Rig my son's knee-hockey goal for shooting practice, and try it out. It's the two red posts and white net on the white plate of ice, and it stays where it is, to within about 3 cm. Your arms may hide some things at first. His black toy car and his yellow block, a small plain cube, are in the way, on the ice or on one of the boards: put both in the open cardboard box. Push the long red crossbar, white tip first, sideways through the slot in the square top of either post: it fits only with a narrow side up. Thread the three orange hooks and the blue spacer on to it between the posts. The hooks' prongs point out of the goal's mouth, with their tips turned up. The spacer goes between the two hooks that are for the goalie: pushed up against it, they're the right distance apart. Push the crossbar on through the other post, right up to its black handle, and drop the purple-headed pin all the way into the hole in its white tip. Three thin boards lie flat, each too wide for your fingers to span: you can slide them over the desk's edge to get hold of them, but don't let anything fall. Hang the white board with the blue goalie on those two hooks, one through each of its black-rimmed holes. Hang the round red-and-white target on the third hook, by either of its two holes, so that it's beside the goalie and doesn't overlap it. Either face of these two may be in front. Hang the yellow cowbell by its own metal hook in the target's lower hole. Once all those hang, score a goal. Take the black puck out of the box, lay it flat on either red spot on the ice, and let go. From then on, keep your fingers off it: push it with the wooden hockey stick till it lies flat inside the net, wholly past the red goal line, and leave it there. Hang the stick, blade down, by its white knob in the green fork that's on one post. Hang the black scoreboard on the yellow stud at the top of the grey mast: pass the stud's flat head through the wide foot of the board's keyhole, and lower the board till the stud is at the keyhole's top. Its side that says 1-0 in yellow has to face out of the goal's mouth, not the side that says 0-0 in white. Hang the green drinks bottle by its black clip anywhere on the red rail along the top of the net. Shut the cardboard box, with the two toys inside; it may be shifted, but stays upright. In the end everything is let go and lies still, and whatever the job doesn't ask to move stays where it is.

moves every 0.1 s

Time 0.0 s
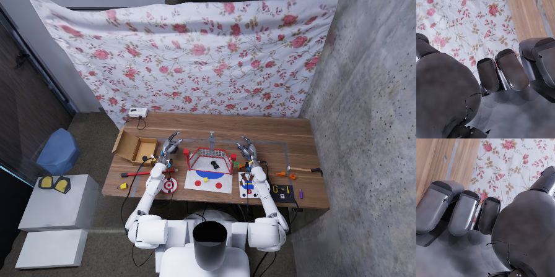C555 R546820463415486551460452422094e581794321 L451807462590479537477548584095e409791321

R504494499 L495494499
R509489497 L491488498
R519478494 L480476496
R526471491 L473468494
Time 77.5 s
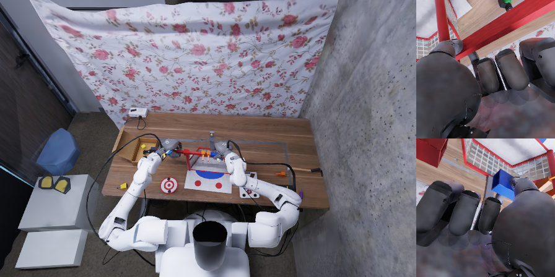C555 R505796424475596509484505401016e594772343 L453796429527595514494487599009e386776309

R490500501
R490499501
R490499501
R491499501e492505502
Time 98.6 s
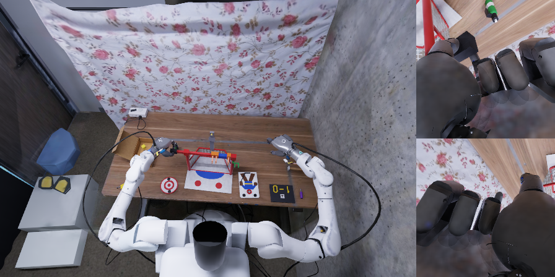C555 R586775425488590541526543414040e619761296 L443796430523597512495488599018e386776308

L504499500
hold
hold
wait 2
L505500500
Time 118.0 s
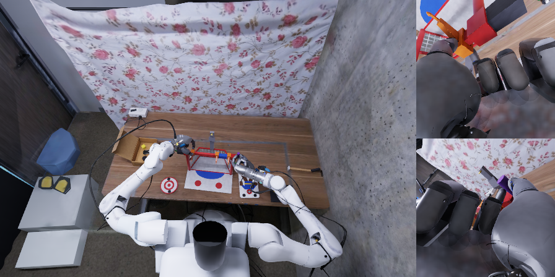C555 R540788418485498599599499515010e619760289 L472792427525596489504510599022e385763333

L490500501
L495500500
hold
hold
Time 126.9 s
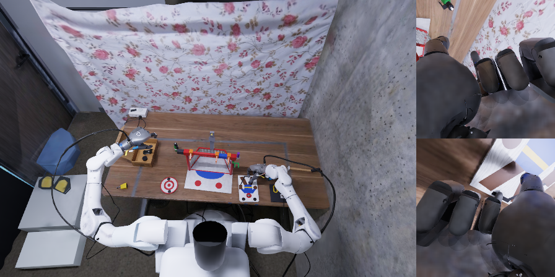C555 R564849408477591466496465407041e609776308 L414775435517590539536457583042e375756312

R501508502
R500500500500500500500
R500500500
R501503503
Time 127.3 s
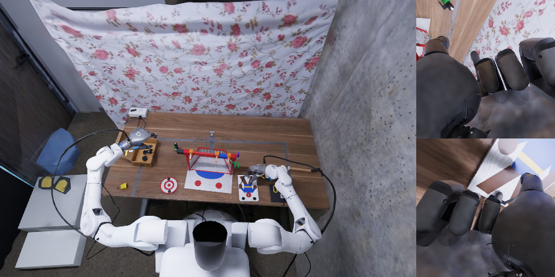C555 R564849407478591466496464407041e609776308 L414775435517590539536457583042e375756312

R500501504
R500501502
R501501502
R501501502
R500494502
R500488502
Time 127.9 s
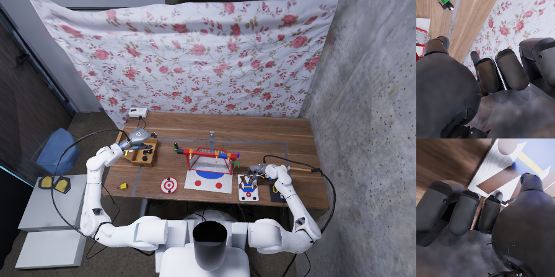C555 R564849407478591465496463407041e609776309 L414775435517590539536457583042e375756312

R500485507
R500483515
R500489523503501500500
R499495527503502500500
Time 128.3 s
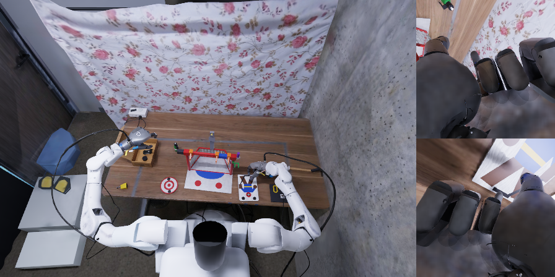C555 R564846411478591465495464407041e609775311 L414775435517590539536457583042e375756312

R498497523
R498495519
R498495512
R498495507
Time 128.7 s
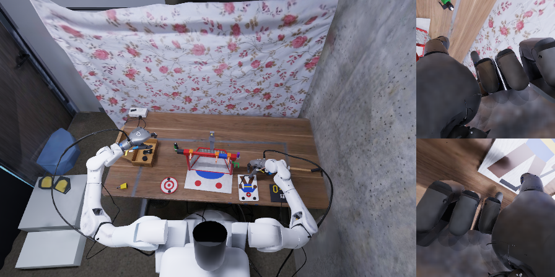C555 R564846415478591466494464407041e607776315 L414775435517590539536457583042e375756312

R498495505
R499495505
R499495505
R499497504
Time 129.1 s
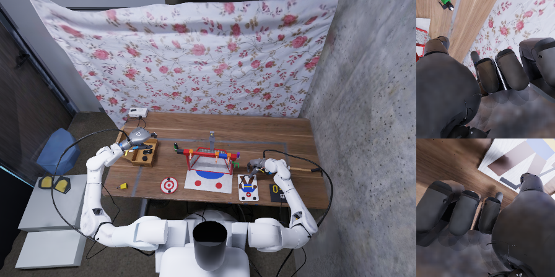C555 R564846416478592467494464407041e607776315 L414775435517590539536457583042e375756312

R499498503
R500498502
hold
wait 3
R500508497
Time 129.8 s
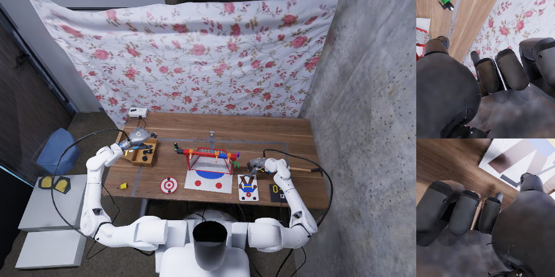C555 R564845417477592468494466406041e607776316 L414775435517590539536457583042e375756312

R500515494
R500518492
R499517493
R499510496
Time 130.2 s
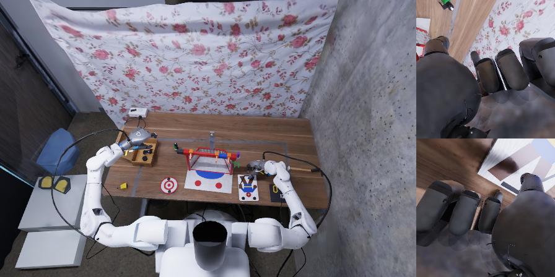C555 R564850416477592468494466406041e607777315 L414775435517590539536457583042e375756312

R499505497
R500502498
R500502498
R500502498
R500502499
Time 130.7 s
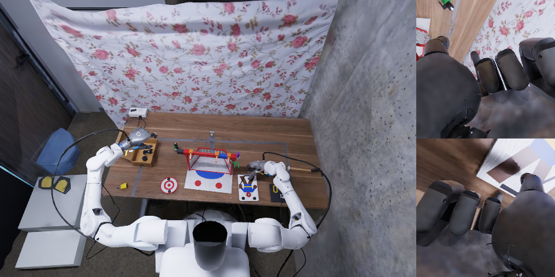C555 R564851415477592467494465406041e606777314 L414775435517590539536457583042e375756312

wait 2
R500501495
R499502491
R499502485
R500502482
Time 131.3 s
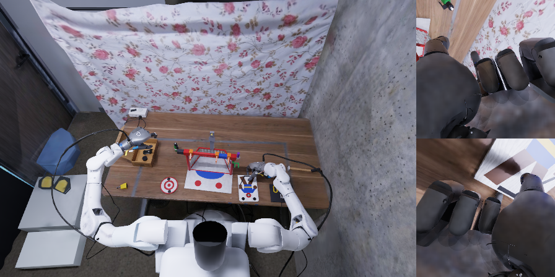C555 R563851413477592468494466406041e607777312 L414775435517590539536457583042e375756312

R500502480
R501502480
R501502486
R501502488
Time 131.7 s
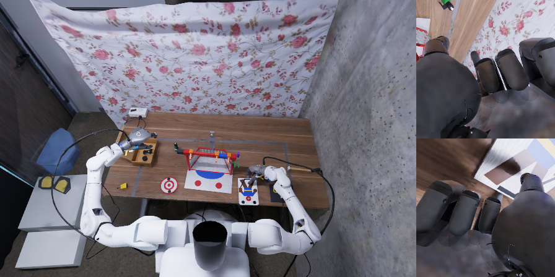C555 R563851407477592468494466406041e609776306 L414775435517590539536457583042e375756312

R500502488
R500502487
R500502490
R500502490
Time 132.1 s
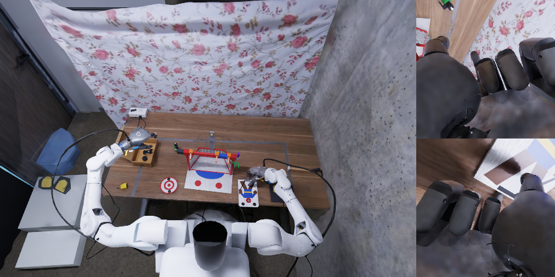C555 R563851404477592468494466406041e610776304 L414775435517590539536457583042e375756312

R500502489
R500502488
R500502489
R500503492
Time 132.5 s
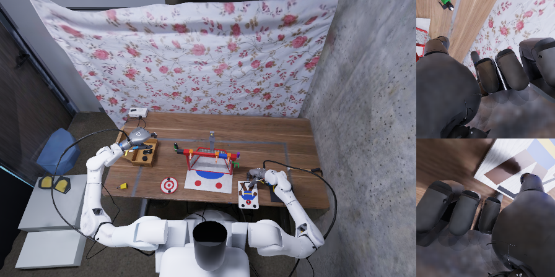C555 R563851401477592468494466406041e611775301 L414775435517590539536457583042e375756312

R500502495
R500502496
R500502496
R500502496
R500502496
R500502497
R500502497
R500502497
R500502498
R500502498
R500502498
R500502498
R500502498
R500502498
R500502498
R500502498
R500488499
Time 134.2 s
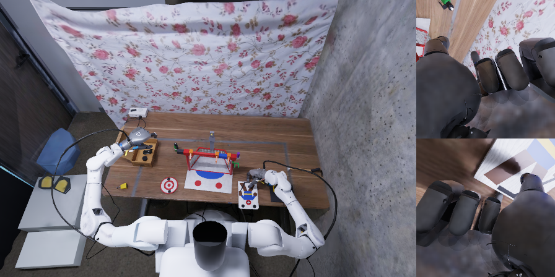C555 R563851400477592467494465407041e611775300 L414775435517590539536457583042e375756312

R500475501499499501500
R501460489499501510500
R504452476499504518500
R510464459496507524500
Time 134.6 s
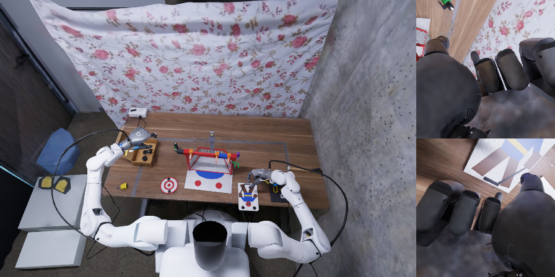C555 R561835392459584464500461408041e613771293 L414775435517590539536457583042e375756312

R512477450493510528500
R514489448491514529500
R514494450491517528500
R514499454490519527496
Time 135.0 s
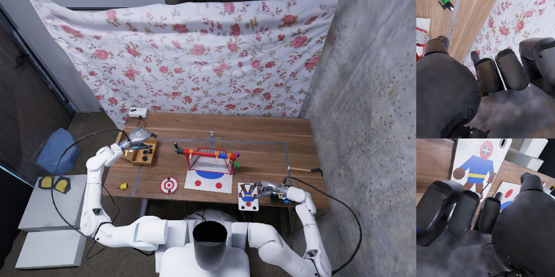C555 R564829374428559465503452412041e609773274 L414775435517590539536457583042e375756312

R514502457489521526500
R514507461487523524500
R513510464486523522500e478495458
R511513469485524520500e479493461
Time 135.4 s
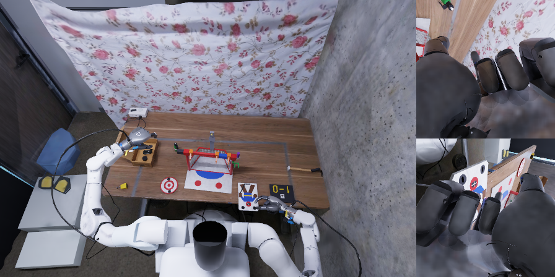C555 R568831357403520486498435424040e598773255 L414775435517590539536457583042e375756312

R511516472484525518500
R509518476483525516500
R509519481482525515500
R506519488481525514495
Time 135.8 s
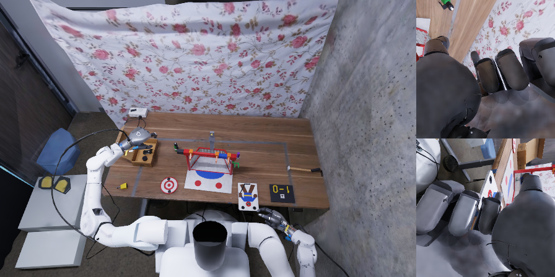C555 R571838348402496519493417445039e589770242 L414775435517590539536457583042e375756312

R505520492480525512495
R501520497480524510500
R500520501479524509500
R498520509478523509500
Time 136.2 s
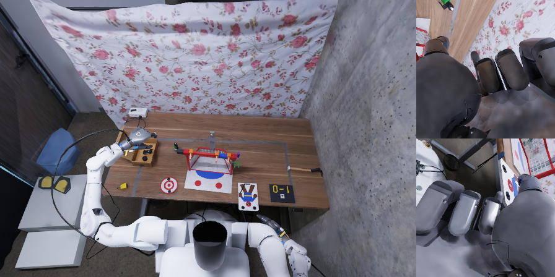C555 R571847347414492550493404472035e581768234 L414775435517590539536457583042e375756312

R497519515478522508500
R493514524482518505500
R490509531487514503500
R492502528494507502500
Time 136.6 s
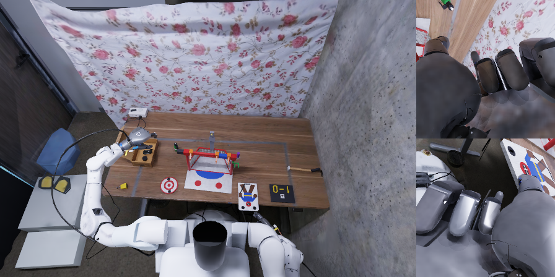C555 R567855353430502572500400503035e572773235 L414775435517590539536457583042e375756312

R493497522
R500498513
R501498507
R504499504
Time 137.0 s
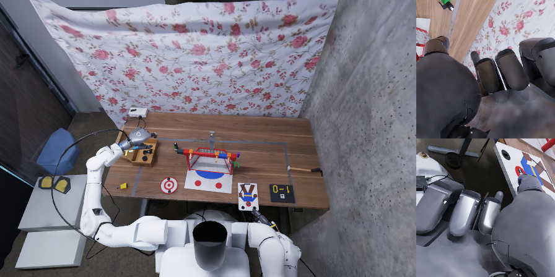C555 R565855356431502572501400503035e571776237 L414775435517590539536457583042e375756312

R504499504
R504499504
R504499504
R503499503
R502499502
hold
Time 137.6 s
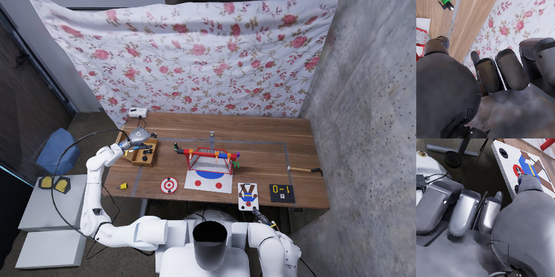C555 R566855357431502573500400503035e571776238 L414775435517590539536457583042e375756312

hold
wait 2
R501500501500496499500
R502500501500491499500
R504500503501485499500
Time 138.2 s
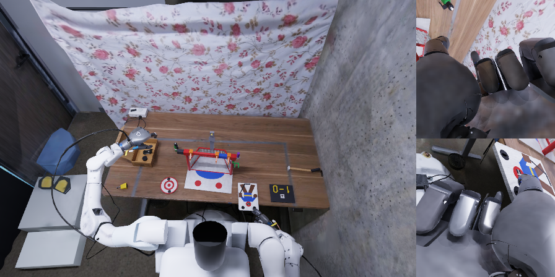C555 R566854357427502569500400503035e575776239 L414775435517590539536457583042e375756312

R505501503500482499500
R506501504500481499500
R507500505500481499500
R506501504500482499500
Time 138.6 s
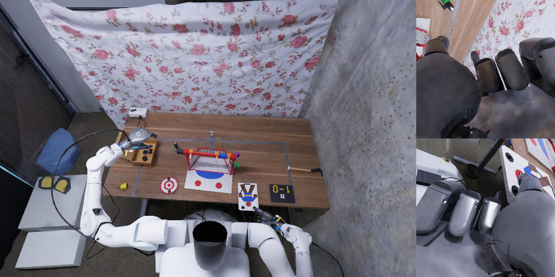C555 R567854358411501545500400502035e593775250 L414775435517590539536457583042e375756312

R505501504500482499500
R504501504500486499500
R504501504500491498500
R501501502500495499500
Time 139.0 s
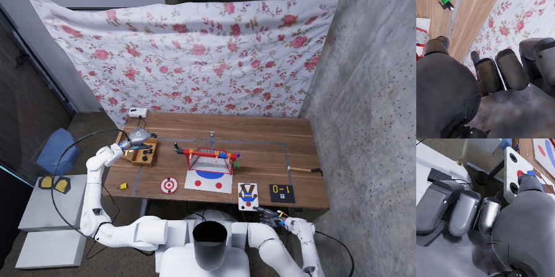C555 R568854359405502530498400502035e602773259 L414775435517590539536457583042e375756312

hold
hold
hold
hold
R493501502
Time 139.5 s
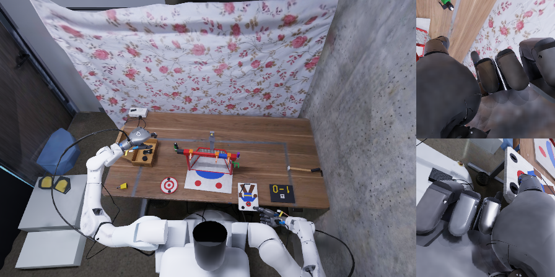C555 R568855360404503529498400502035e603773260 L414775435517590539536457583042e375756312

R487501504
R481499505501500501492
R478499506501500501492
R481500505500500501493
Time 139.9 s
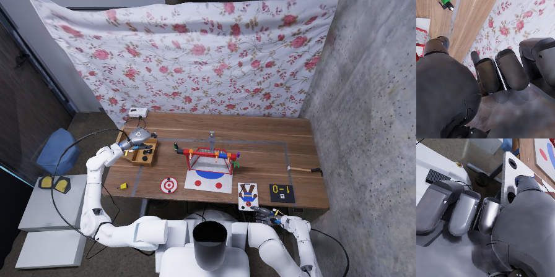C555 R562855361404503529498400502025e601775260 L414775435517590539536457583042e375756312

R484499505
R492499503500500500478
R496499501500500500479
hold
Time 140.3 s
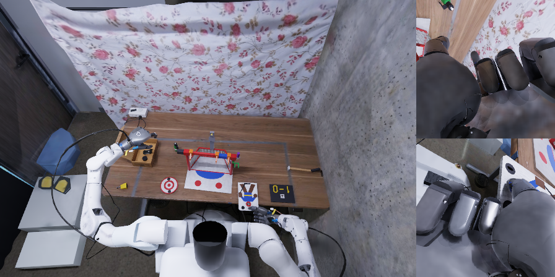C555 R559855362404502529498400502005e600777260 L414775435517590539536457583043e375756312

hold
hold
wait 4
R500492500 L507498495502503501500
R500484500 L515495490504506501500
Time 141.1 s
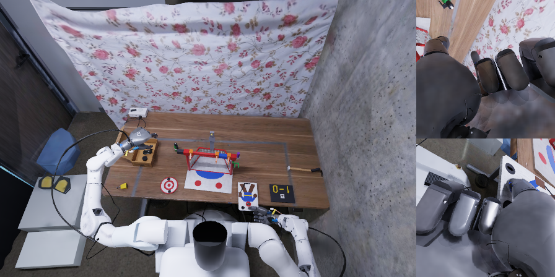C555 R559853362404502529498400502005e600776260 L416775434517590541538456581043e375757311

R500471501 L531489477508512502500
R501464500 L543485468511516504500
R495457494502499504498 L549481461512518504496
R489454487503498507498 L549480460512517503500
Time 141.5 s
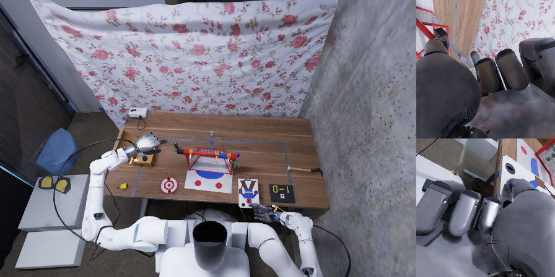C555 R557838361404498528502400500005e600773256 L432768421523584549557447563042e376760308

R479453479503496513498 L549480460511516503500
R472453476504495516498e505479483 L550480459511516503500
R467455479504494518498e504485488 L551480460511516504500
R464456482504493519498 L552480461511516504500
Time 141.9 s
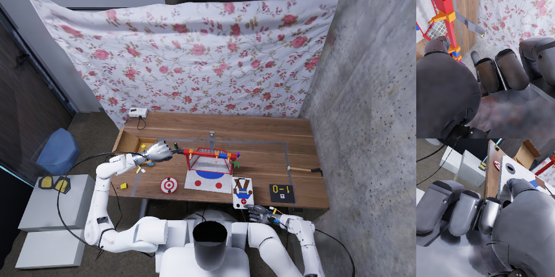C555 R547820355405477521522403496005e601768251 L450761406530578555570443543042e377764305

R459456492505493521498 L554482463512516504495
R456456499506493522498 L555483465512516503495e499497506
R455457509506493522498 L558487467512518503500e498494513
R454458516507492522498 L559492469512518505500
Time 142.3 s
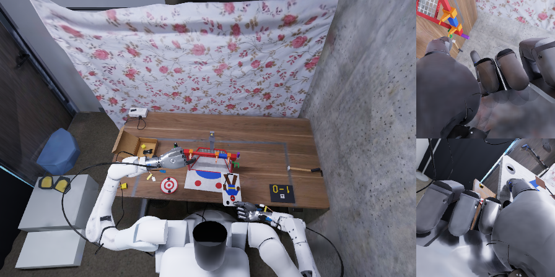C555 R529803353415449510551414493005e599772254 L472754392540569560579441516036e378764308

R455460525507492522498 L553496477512516505500
R457461531507493522498 L547497484511515504500
R460462538507493522498 L531500494507509502500
R462462542508493522498 L518501499503505501500
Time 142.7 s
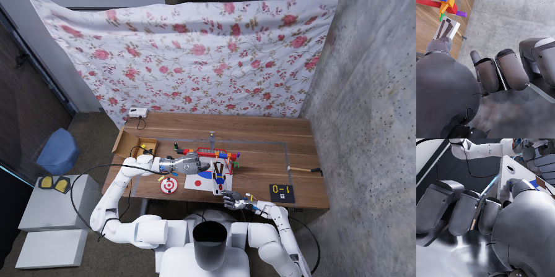C555 R511787365437422496578437494005e593788273 L490754385548564560583445492036e379763319

R469467542507495519498 L508501500
R476472539506496515498 L503499500
R485481529504497510498
R491487520503498506498
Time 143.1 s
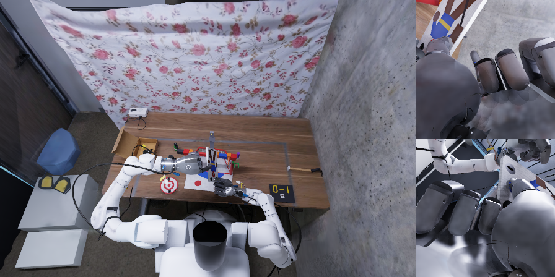C555 R503778378453413488588453495005e585796291 L492754385549563560583445491036e380763320

R496494510502499503498
R499497504
hold
hold
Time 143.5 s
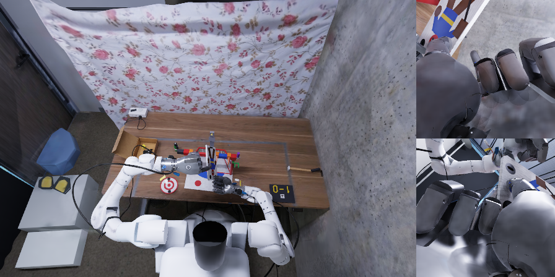C555 R502777380454412486589454496005e584797294 L492754385549563560583445491036e380763321

hold
L503506505
L507511510
L511513511500500501491
L512512511500501501491
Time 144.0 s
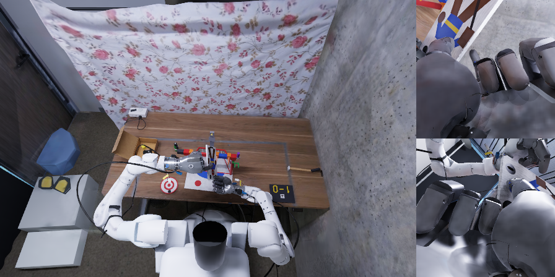C555 R502777380454412486589455495005e584797294 L494759389548564560584446491028e382765323

L510510510500501500491
L509508508500500499495
L506503504500500499480
L502501500500501500481
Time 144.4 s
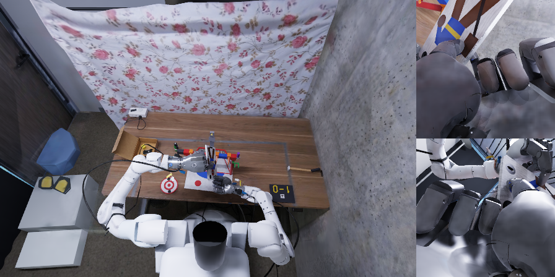C555 R502777380454412486589455495005e584797294 L497761391548564560583446491005e384767326

hold
hold
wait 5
R500500500500500500525
R500500500500500500525
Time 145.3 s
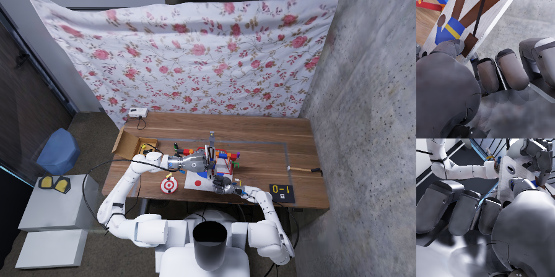C555 R502777380455412486589455495016e584797294 L497761391548564560584446490005e384766326

R500500500500500500514
hold
hold
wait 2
R504509501
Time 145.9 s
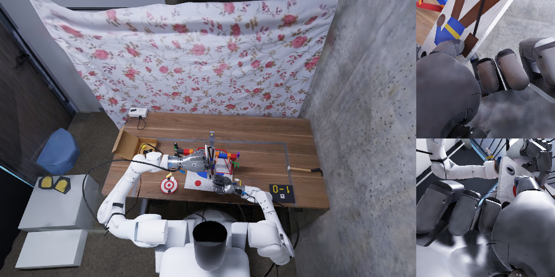C555 R502777380454412486589455495024e584797294 L497761392548564560584446490005e384766326

R509517502
R510524496
R509524487
R506516474503500496500
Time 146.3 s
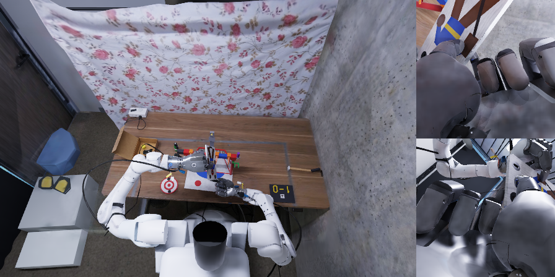C555 R506785377454413484589454494024e586796293 L497761391548564560584446490005e384766326

R505507464506500494500
R512500467514501489500
R519501474521501484500
R526498484525501481500e539472496
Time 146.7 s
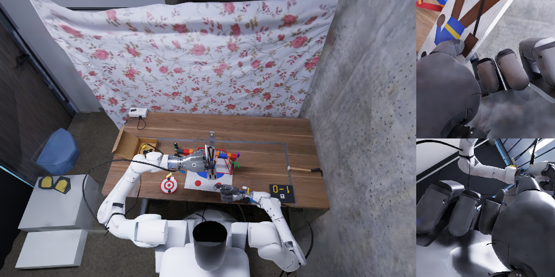C555 R510785366442424470582445483024e593791285 L497761391548564560584446490005e384766326

R528497489527501480500e540468499
R530498494527500478506
R531497498527500479506
R533496505528501479500 L501500495496498497499
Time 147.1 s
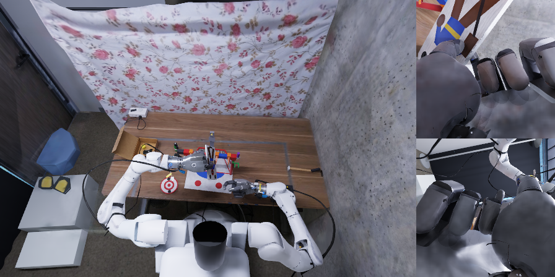C555 R523783364423466446561435455029e607778285 L497761391549564560583445491005e384767325

R534496509527501480500 L501500490492497495499
R536495514527501480500e525466503 L500506480484494490499
R536495517527501480500e523465503 L500510474477492486499
R537498521527501478505 L501519471472491484499
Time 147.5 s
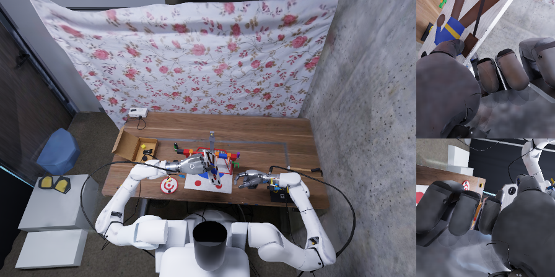C555 R537782370419512443542443429030e615767286 L498761384555569548573433513005e383771313

R537497525527502479505 L501524474471491484499
R537494529527501480500 L502529477471491483499
R537493531527501480500e510479506 L502531480471490482499
R537492535528501480500e510479506 L503534484470490482499
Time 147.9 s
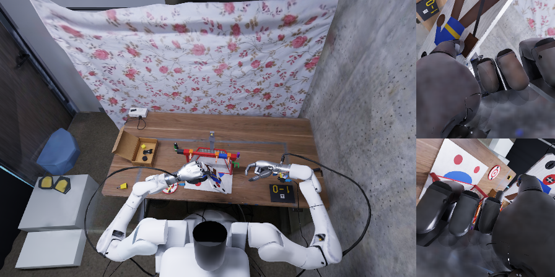C555 R552780382428555457527465410033e619761288 L498770376566569529552430549005e388779293

R537494536528501480500 L504536488470491482499
R536495538527502481506 L504539495471491483499
R536492541528502481506 L505540500471490482499
R534491542528501481500 L506541508471490482499
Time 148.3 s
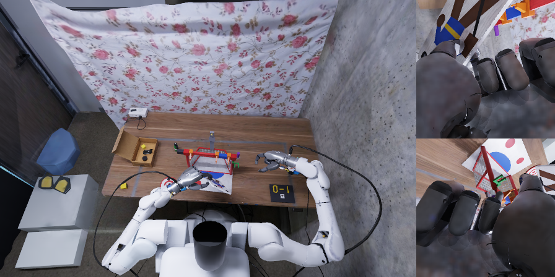C555 R567779397449585487519496402037e620758290 L500785376579560512528447580005e396784279

R533491543528501481500 L507542513471491482499
R531491543528501481500 L507543522472491482499
R530492543527501482500 L508544528472491482499
R525493540524501484505 L508543538473491483499
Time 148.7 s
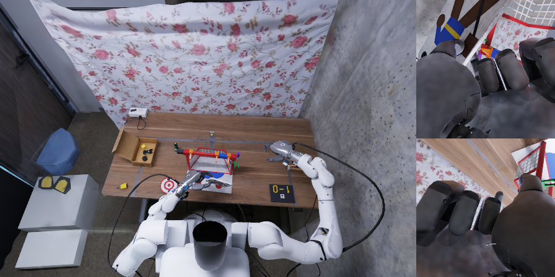C555 R581777415476594523522528407039e620760294 L502803386591542503506480598005e406791278

R521494537522501486505 L509541544475491483499
R513494526515500491500 L509531545481492487499
R507496516509500495500 L509523541485495490499
R504497508505500497500 L506508530493498494499
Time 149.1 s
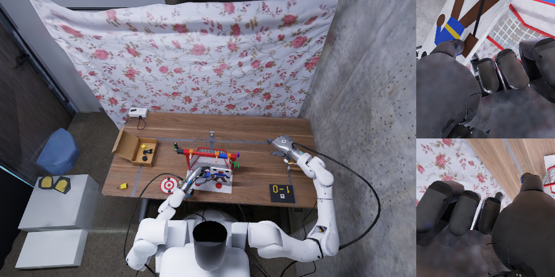C555 R586776424488591540526542413041e618763296 L505816402596527502496507600005e416797286

R500499502 L503500521
L502496510
L501498504
hold
